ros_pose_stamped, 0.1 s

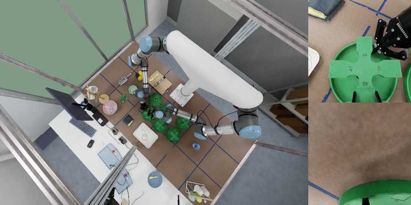R 537 -244 20, 36 50 -79, -82 58 0, 0. L 513 -126 125, 14 -25 -96, -87 -49 0, 33. Camera 554 -51 1503, -13 -12 -98, -67 74 0
right_pose: {position: {x: 0.5371, y: -0.2440, z: 0.0205}, orientation: {x: -0.434, y: 0.840, z: 0.149, w: 0.290}}
right_gripper: {position: 0.0002}
left_pose: {position: {x: 0.5134, y: -0.1257, z: 0.1252}, orientation: {x: 0.853, y: -0.500, z: 0.128, w: 0.074}}
left_gripper: {position: 0.0325}

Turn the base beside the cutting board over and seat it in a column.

right_pose: {position: {x: 0.5364, y: -0.2448, z: 0.0186}, orientation: {x: -0.432, y: 0.841, z: 0.148, w: 0.288}}
right_gripper: {position: 0.0000}
left_pose: {position: {x: 0.5112, y: -0.1233, z: 0.1160}, orientation: {x: 0.852, y: -0.499, z: 0.138, w: 0.080}}
left_gripper: {position: 0.0000}
